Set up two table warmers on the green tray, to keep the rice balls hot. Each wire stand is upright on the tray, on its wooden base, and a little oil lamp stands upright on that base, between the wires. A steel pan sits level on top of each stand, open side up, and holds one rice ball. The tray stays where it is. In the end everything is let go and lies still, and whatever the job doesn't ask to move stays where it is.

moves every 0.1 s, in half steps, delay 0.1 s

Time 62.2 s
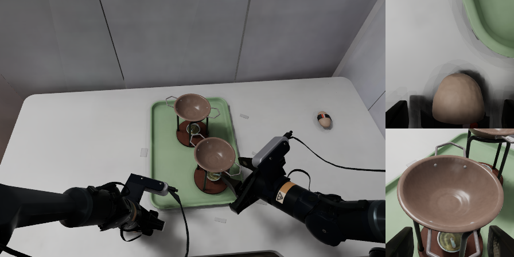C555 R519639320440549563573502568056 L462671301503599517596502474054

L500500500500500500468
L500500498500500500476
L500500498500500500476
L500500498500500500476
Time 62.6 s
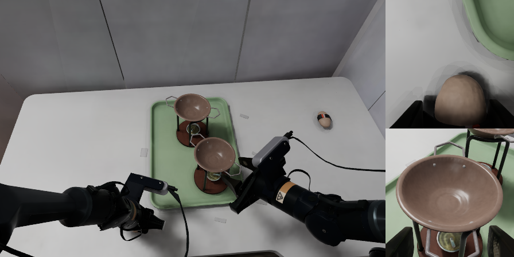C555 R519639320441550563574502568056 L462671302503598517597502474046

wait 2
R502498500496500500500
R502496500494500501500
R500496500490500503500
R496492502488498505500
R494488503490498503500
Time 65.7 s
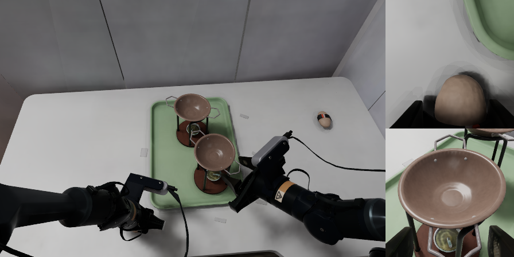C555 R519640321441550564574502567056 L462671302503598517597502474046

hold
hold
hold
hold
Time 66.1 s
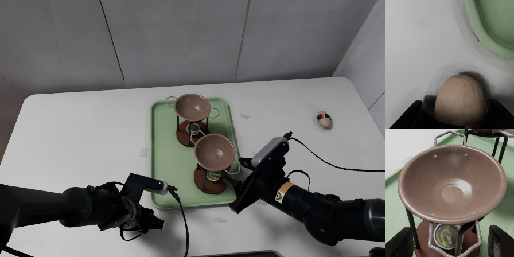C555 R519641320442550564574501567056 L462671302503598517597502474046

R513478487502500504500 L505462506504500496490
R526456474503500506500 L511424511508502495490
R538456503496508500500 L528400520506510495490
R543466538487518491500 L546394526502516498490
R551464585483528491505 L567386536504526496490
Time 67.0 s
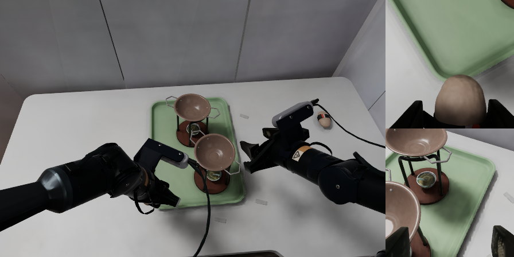C555 R536628340461558571588503547063 L478639313512596524588501453046

R616482598479534488500 L609400563511544489490
R627502585473532486505 L619420568513548489490
R632516575469532487500 L626434571513550489490
R635536564465530487500 L623458567513548489490
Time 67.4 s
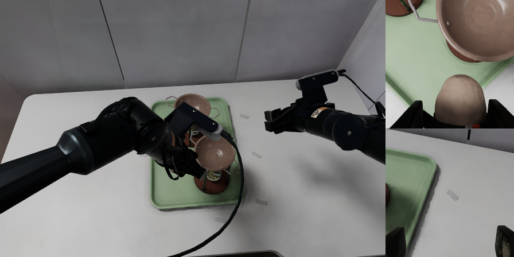C555 R556628356479570568596503527069 L497625325523593527573501432046

R636548554461528487500 L613476562513544489490
R637558546461528491500 L585506541509532491490
R637562542460528493500 L560526527507522493490
R635564538464526495500 L537520515504512494490
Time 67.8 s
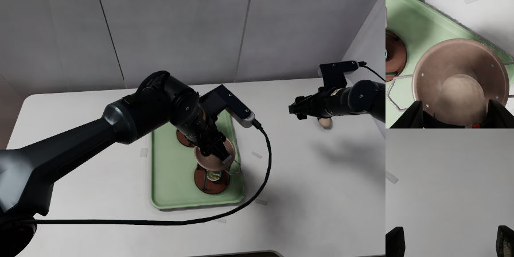C555 R577639365493584553599501511070 L510626332531592525558502419046

R633564535466526497500 L525502510505506492490
R620562530472522498500 L520490506503502492490
R608558527476520498500 L518488506502500494490
R576554523484514499500 L516488505502500494490
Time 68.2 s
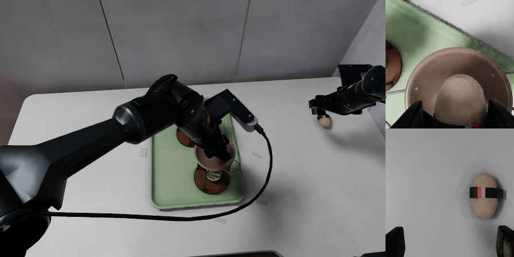C555 R597651371500592538600501498070 L512628333532592525556502417046

R550550522490510499500 L516488505502500494490
R527528514496506500500 L514490503
R517506509 L512492503
R515490507 L508496501
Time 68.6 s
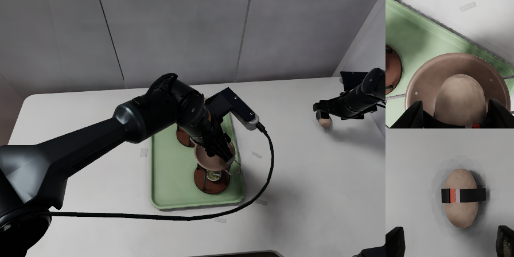C555 R601660373500595532600502495070 L513627333534591525556502418046

R515484509
R513486507
R513486507
R512488505
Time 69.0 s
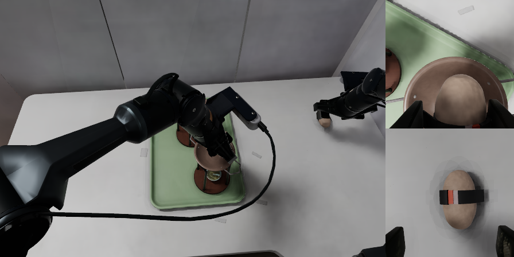C555 R602659373501594533600501494070 L513627333534590526556502417046

R508490503
R504494502
hold
hold
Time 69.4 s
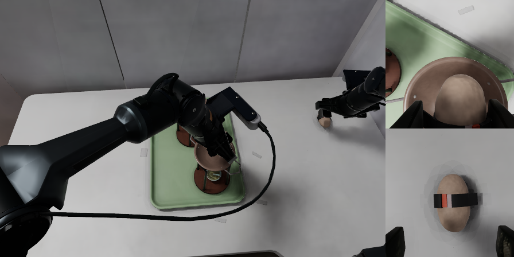C555 R603658374502594534600501493070 L513627333534590526556502417046

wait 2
R501520508500496500500 L502522498
R504542518498494500500 L504544496
R506562527498494500500 L504560494
R506576529500494500500 L501566492
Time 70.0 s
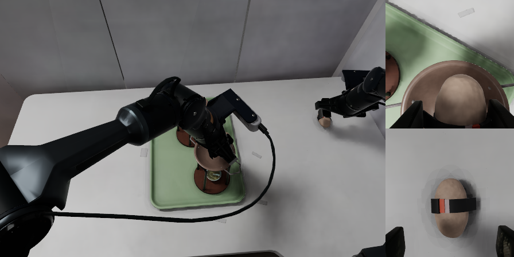C555 R604661375502594534600500495070 L514629334535590526556502418046

R500568526 L499554494
R496558524 L496540498
R495534516 L496524498
R493518511 L496514498
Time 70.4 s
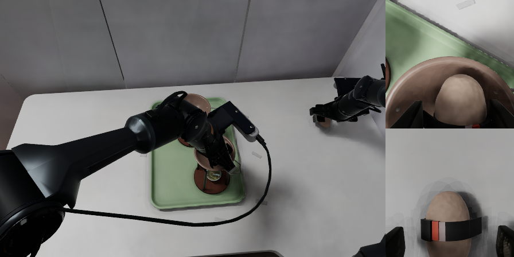C555 R605672379501594533600500497070 L515637333535590526557502418046

R491510507500498500460 L494510498498500502514
R492508505500498500460 L494508496498502502509
R494510503500498502467 L494508496498500502505
R492514499500498502482 L492508497
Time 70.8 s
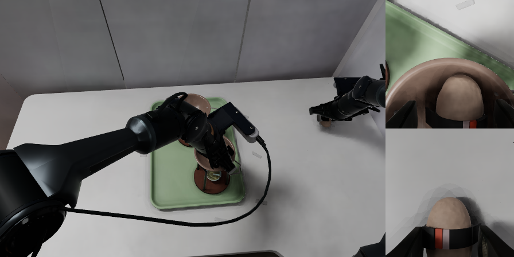C555 R605671380502594535600499497039 L515638333535590526556502417055

R492516495498498502484 L492508497
R494514496498500502484 L494506498
R495514494496500502484 L496502500
R495514494
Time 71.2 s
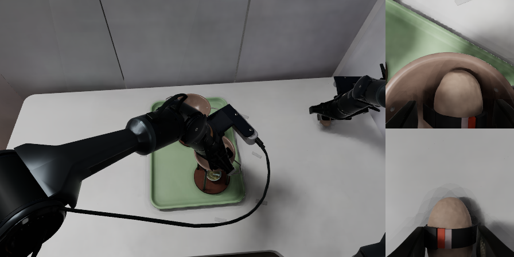C555 R605671381502593536600499497039 L514639332534590525556502417055

R495512494
R495512494
R495510494
R497510494
R497510494
R497510494
R497510494
R497510494
R497510494
R497510494
R497510494
R497510494
R496460498502500500490 L490440495506500495500
R496410504508498499490 L479380488513500487500
R456394494508492501490 L444366475515490487500
R422380493512484501490 L413382465513480491500
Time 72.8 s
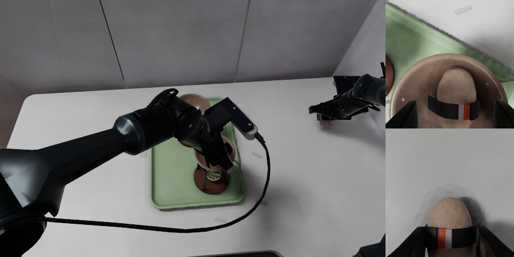C555 R603666379500594535600500499038 L512624331540586531557503418055

R388392493514478501490 L379436460506466495512
R369408485514474503490 L359474458504456496512
R363416482512474503490 L351490459504448494517
R363418482512474505490 L353488463509446491511
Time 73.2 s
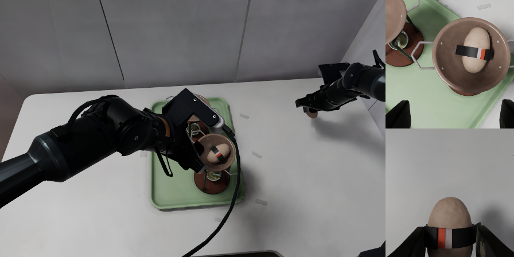C555 R581654377493592538599502515038 L490616323534584542574504432071

R365414487514474505490 L354482468513444489516
R365414485514474503490 L354480468513446491512
R365416485514474505490 L354480468513446491516
R365418485514474505490 L352482465511446493511
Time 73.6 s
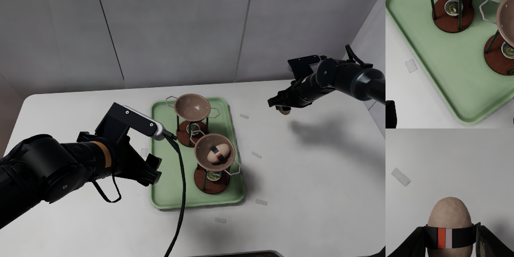C555 R556646374483591539595504530038 L465612317524578558591503458092

R366412489516474503490 L349488461508444497507
R366402495520474504490 L347492459506444499500
R364398495520474506490 L351496461502446500500
R364400495522472506490 L357500464500448500500
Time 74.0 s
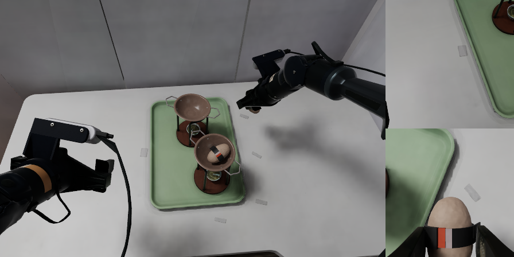C555 R532638370475589539589505546038 L439609311505573568600502490099

R362410494520472506490 L384502468498458500500
R362424494520472506490 L412502470498468500500
R372442493518474506490 L440500477498480498500
R384454494516478505490 L455502482496486498500
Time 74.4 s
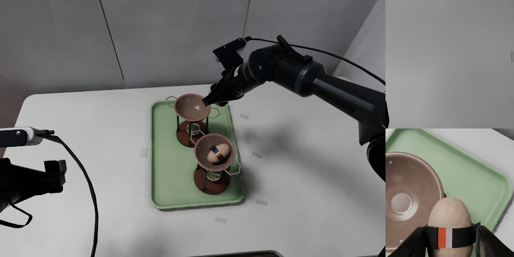C555 R507630368465585539579504562038 L421608307490572569599501513099

R420476499514486503490 L479502488496494498500
R451494504512492503490 L495502494
R481490510512498503490 L502502496
R497476516512500505490 L502502496
